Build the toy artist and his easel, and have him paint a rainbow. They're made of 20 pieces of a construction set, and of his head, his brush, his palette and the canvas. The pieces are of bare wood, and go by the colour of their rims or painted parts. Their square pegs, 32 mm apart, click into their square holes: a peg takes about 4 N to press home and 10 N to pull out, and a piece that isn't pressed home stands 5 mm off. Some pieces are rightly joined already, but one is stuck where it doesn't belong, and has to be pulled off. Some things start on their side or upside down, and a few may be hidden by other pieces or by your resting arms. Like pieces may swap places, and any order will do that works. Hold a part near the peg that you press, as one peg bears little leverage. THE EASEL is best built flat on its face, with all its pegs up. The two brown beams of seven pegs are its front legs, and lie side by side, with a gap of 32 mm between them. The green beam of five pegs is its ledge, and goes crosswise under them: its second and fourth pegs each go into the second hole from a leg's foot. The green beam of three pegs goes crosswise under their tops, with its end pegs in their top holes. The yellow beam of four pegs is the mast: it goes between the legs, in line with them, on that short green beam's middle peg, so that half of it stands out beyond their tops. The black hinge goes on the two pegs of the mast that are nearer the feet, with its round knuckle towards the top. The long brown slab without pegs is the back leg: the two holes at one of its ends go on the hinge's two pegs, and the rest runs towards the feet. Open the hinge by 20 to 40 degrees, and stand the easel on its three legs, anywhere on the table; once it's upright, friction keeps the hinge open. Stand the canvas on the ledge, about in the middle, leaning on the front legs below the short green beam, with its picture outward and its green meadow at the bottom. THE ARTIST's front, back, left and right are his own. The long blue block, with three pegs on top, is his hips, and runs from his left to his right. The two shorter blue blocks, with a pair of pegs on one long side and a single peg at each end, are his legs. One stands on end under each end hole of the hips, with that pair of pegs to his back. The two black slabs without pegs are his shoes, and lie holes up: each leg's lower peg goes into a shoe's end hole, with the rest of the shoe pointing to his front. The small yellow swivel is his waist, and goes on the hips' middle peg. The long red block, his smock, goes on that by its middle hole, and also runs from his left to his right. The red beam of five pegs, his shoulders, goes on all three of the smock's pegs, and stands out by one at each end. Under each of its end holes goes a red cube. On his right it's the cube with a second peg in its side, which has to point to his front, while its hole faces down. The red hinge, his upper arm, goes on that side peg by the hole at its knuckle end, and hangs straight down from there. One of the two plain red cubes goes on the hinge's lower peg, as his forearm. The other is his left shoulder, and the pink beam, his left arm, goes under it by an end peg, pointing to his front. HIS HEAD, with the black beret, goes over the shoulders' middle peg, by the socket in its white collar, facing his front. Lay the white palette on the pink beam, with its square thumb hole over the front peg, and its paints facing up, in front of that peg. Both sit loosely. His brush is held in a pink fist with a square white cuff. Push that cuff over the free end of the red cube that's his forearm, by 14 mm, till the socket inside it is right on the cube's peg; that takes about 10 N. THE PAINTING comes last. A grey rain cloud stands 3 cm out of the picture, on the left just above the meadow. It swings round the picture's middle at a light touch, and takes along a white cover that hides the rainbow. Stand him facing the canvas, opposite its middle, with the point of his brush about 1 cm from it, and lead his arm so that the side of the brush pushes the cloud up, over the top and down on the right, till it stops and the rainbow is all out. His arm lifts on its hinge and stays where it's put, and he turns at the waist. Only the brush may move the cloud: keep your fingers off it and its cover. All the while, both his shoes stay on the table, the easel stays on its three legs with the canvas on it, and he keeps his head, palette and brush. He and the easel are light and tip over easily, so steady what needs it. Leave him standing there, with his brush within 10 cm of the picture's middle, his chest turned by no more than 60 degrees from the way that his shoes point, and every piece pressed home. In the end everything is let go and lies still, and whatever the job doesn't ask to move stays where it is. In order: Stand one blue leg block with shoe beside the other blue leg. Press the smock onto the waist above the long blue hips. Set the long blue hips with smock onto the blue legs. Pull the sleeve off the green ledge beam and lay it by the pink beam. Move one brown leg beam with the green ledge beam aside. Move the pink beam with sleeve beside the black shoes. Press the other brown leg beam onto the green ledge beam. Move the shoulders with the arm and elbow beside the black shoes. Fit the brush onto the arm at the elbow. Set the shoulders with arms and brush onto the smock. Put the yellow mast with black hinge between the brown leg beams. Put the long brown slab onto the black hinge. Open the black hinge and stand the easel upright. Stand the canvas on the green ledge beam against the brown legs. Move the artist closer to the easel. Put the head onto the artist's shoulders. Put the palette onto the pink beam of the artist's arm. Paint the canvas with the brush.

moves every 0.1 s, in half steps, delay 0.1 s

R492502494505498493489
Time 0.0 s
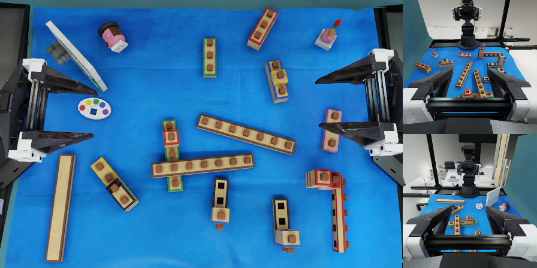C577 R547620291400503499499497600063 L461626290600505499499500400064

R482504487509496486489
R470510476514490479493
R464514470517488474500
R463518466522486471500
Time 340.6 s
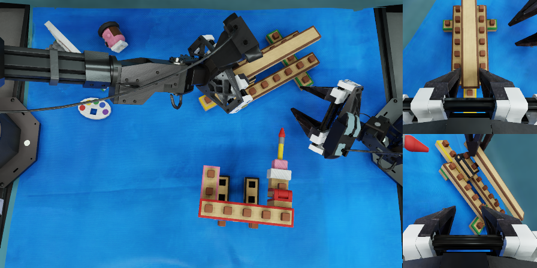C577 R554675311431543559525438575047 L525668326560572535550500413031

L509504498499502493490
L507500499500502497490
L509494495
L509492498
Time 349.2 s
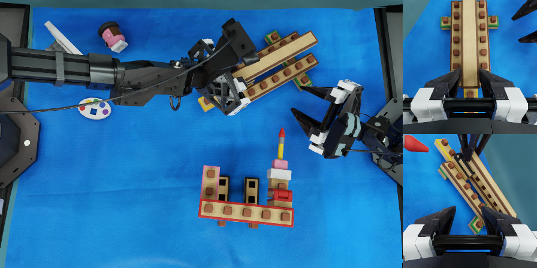C577 R554675311431543559525438575047 L525672326560572534549500413031

L499488496
L501494499499500499490
L504500499
L503502503500498500490
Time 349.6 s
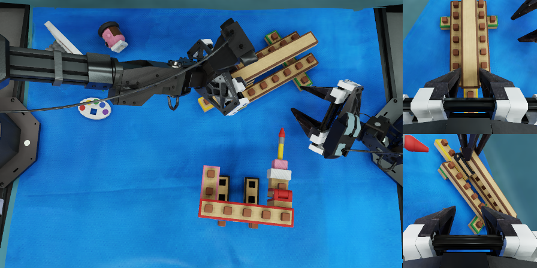C577 R554675311431543559525438575047 L524672326561572534549499413031

hold
hold
hold
hold
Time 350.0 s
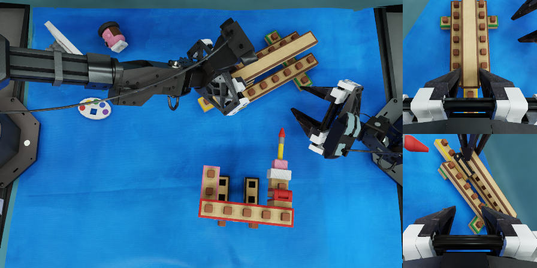C577 R554675311431543559525438575047 L524672326561572534549499413031

hold
hold
hold
hold
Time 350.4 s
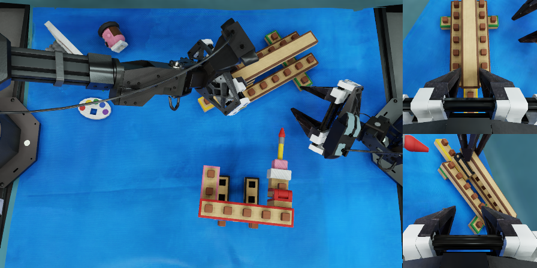C577 R554675311431543559525438575047 L525673326561572534550499413031

hold
L495514494501502504490
L489530485501502507490
L475558485499500514490
L464580487496500520490
L461582490498498521490
L454596488496498525490
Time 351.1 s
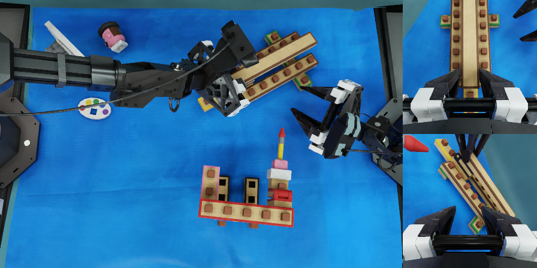C577 R554675311431543559525438575047 L524674326560572535550500413031

L445614488496498531490
L447612489496498528490
L450612487496500528490
L448610485495500527490
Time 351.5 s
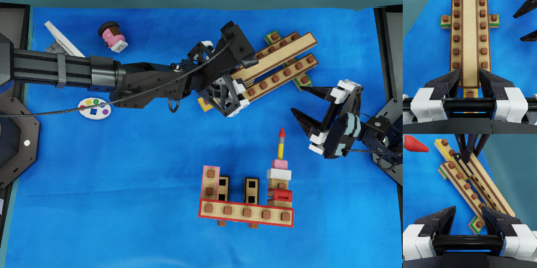C577 R554675311431543559525438575047 L524674326560571535550500413031

L448612485493498528490
L467572487495500518490
L483530491497500508490
L500494494499502499490
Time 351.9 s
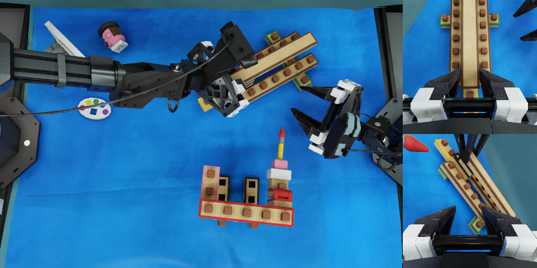C577 R554675311431543559525438575047 L524674326561571535550500413031

L517458492500502489490
L512472495500502492490
L507480496500500494490
L504484496500502497490
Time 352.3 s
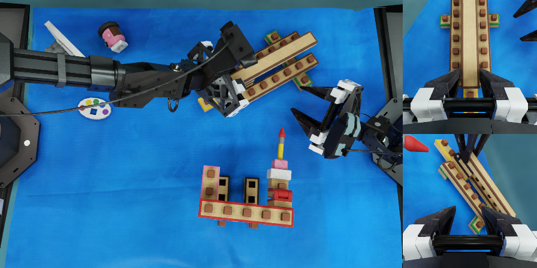C577 R554675311431543559525438575047 L524674326561571535550500413031

L504488499
L503486497500502497518
L504486499500500497518
L504488499500500497515
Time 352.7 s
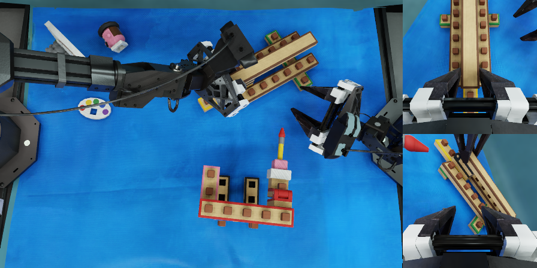C577 R554675311431543559525438575047 L524674326561572535550499413039

L504486499
L506484500
L506484497
L506484500
L506484497
L506482497
L506482497
L506482497
L506484497
L506482497
L504484499
L504484499
L504484499
L504486496
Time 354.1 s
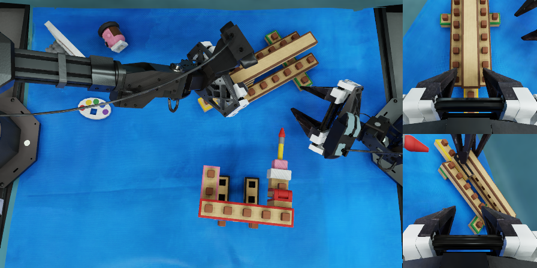C577 R554675311431543559525438575047 L524675326560572535550500413047

L504486496
L504484499
L506484497
L506484497
L504486496
L504486496
L503486497
L504486499
R496478498 L503486494
R492458494497500503500 L499484490499502496500
R488434492494502505500 L494482484
R486422494496502504500 L485474481501504499500
R487432495497502506500 L485476481
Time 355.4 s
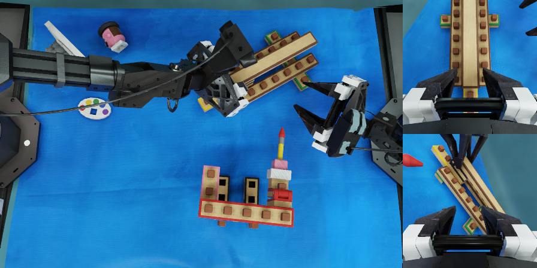C577 R554667311432543559524437574047 L524674326561571535550499413047

R483432491494500508500 L481470479
R478426488495496507500 L475466479
R472418488494496508500 L475458479
R460404477492490512500 L487432507500496489500
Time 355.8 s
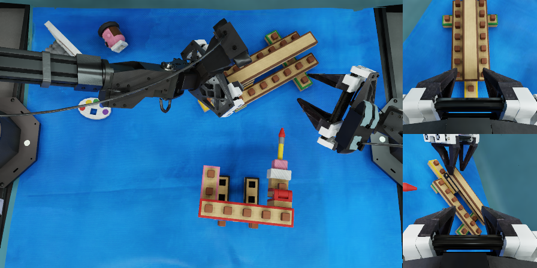C577 R552655310430542558524438574047 L521669324561571535550500413047

R446394468491484517500 L499408534502492482500
R431394458491478519500 L501394554504488478500
R423398452494474520500 L500388568504486475500
R426416452494474520500 L496398561504488478500
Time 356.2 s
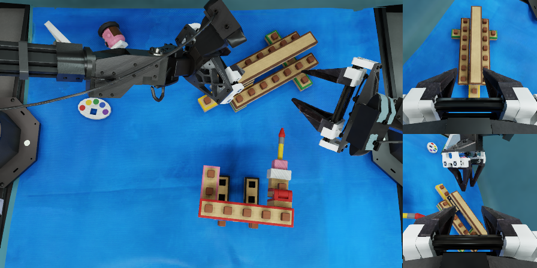C577 R544640304421539548521443579047 L520656330565565539554496416047

R431432452494476517500 L495408551504490480500
R438446456494478514500 L497418538505492482500
R453458470495486513500 L498440524505496487500
R461464476495488510500 L496450520503496489500
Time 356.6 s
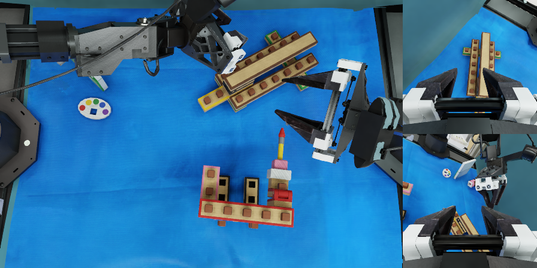C577 R534631296413533535513447584047 L520644338569558544558492419047

R466468477497488508500 L495450518503496489500
R466468477497488508500 L495450521503496489500
R470470482497492508500 L495456518503496492500
R474472486497492506500 L497458514503498492500
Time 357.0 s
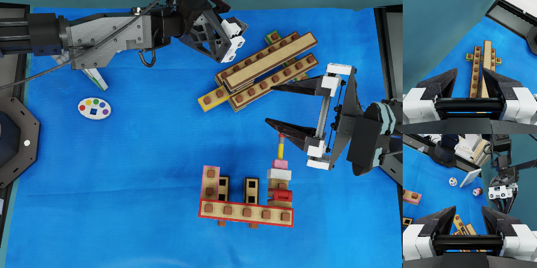C577 R529628292409531528509448585047 L519639341570555546560491421047

R476476486497492506500 L497464511502498493500
R479476489497494506500 L497468511502498493500
R481476491497496506500 L497466511502498493500
R481474491498496507500 L497468511503500494500
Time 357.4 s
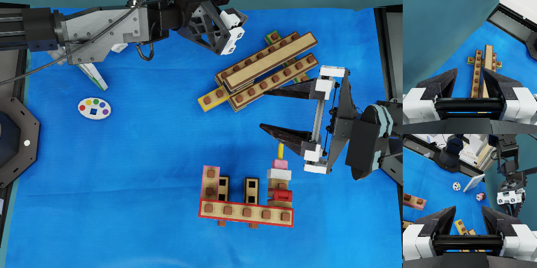C577 R527626290408531524505449586047 L518636343570553548561489422047

R481478491497496506500 L498468507502500493500
R485480495498496504500 L498474504503500494500
R489482500 L500478503
R491484502 L500480500
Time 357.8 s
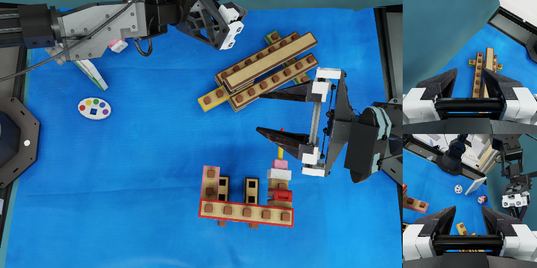C577 R525626288407530522504450586047 L518634345570552548561489422047

R490482501 L500480500
R490482501 L500482500
R494488503 L500480500
R496488501 L501482499
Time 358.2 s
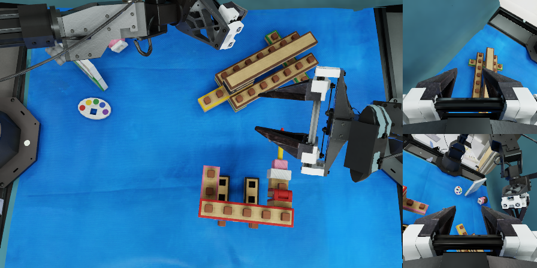C577 R525625288407530521504450586047 L518634345570552549561490422047

R496490501 L500482500
R494490500 L501482499
R496490501 L500482500
R494492500 L501482499
R496490501 L500482500
R496490501 L501482499
R496488501 L501482499
R496492501 L500482500
R496490501 L501482499
R477480481498490504500 L494456514502496490500
R456466459495480507500 L486432529503494486500
R450464448495476507500 L483420538505492485500
R450466448497474506500 L477414540505492482500
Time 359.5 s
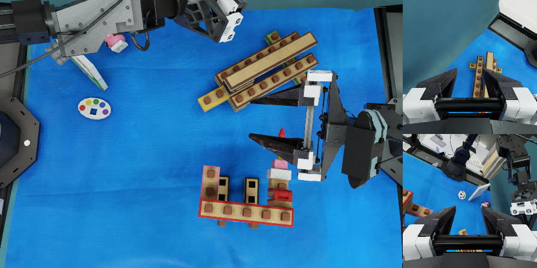C577 R521623284405529514498450587047 L517629347571549550563487423047

R450466446497472503500 L476414539506492483500
R454470450497472503500 L477416534506492483500
R458472452499472501500 L475416532508492482500
R458478452499472499500 L470416533508492482500
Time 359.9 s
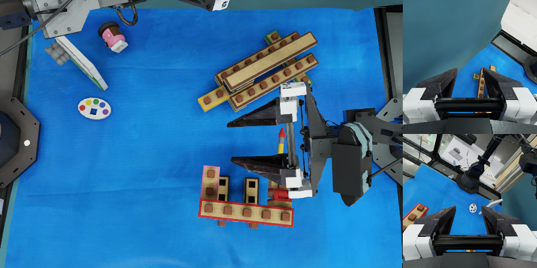C577 R513619275404528497483451586047 L513617354572541555566484426047

R461478455499474499500 L470416530509494483500
R464480455499474496500 L468414530509492483500
R465486456499474493500 L466412528509492483500
R469488461500476492500 L468416527508494485500
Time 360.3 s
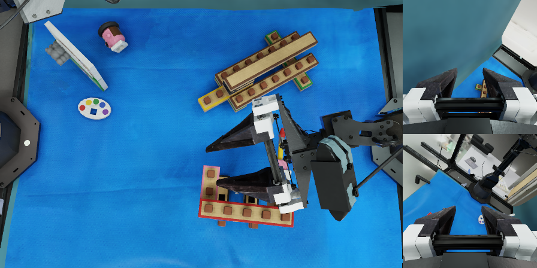C577 R507618266407531481467451581047 L508604360572533561568481429047

R469494461505474487500 L464418525508492485500
R470500462511470485500 L461416525509492483500
R477502475509478489500 L471438516506494489500
R480506481506480486500 L478450512505496490500
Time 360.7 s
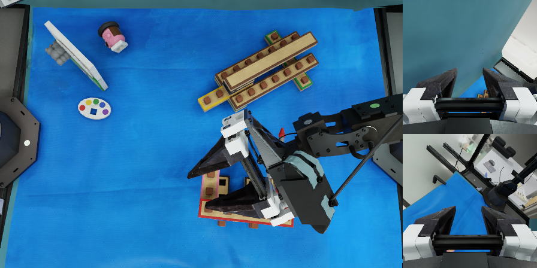C577 R502620259415540467450453573047 L502592365572525565570478432047

R478510482506478480500 L483462508503498492500
R479522486511478474500 L489472502503500494500
R480526496512478472500 L493478501
R487530507513482469500 L497486500
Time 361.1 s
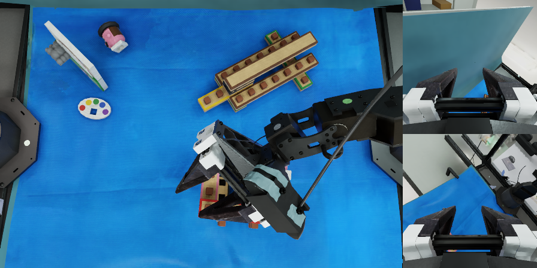C577 R499626256427555459433458562047 L499588366571522567570476433047

R488530517514486468500 L499486499
R492530527515490469500 L499488499
R494530532517492468500 L500488497
R498528542517496468500 L500486500
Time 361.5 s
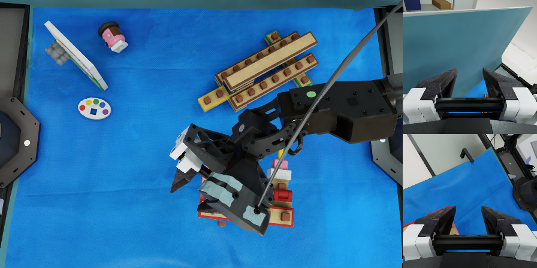C577 R497635258445573459420468551047 L499588366571522567570476433047

R500528547517498468500 L500486500
R502524555520502468500 L499490499
R503522557520504468500 L500488497
R506516563521506470500 L499488499
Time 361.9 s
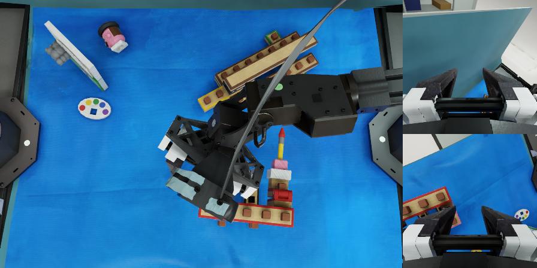C577 R498643266464588469413481546047 L499588366571522567570476433047

R507512567520508471500 L500488497
R509510568520510471500 L500488500
R513508570520512471500 L499490499
R514504571521514473500 L499492499
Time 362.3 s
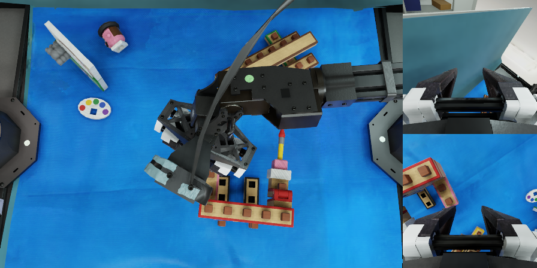C577 R500649277483597483413493548047 L499587366571522567570476433047

R516500570522516474500 L500494500
R516496570522518474500 L501494499
R518492570524518475500 L499492501
R520490569524520475500 L500492500
